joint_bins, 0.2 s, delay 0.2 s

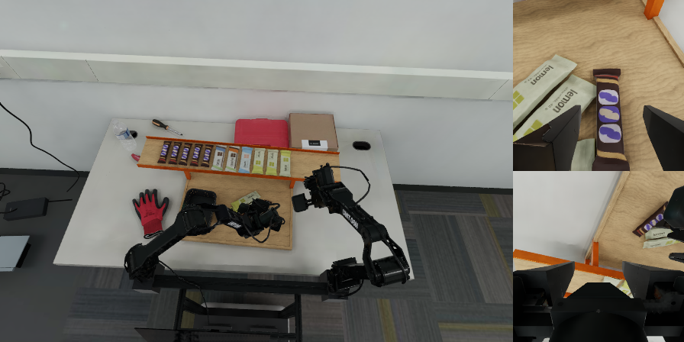R joints 17 80 42 -27 -1 -2, 290 -245 253, 40 14 -91, -33 94 0, 64. L joints -65 142 73 11 -32 -38, 290 -66 96, 68 -19 -71, -29 -96 -2, 47. Camera -164 -39 1213, 51 1 -86, 7 -100 3

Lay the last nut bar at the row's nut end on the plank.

128 128 128 128 128 128 206 128 144 133 139 128 128 152
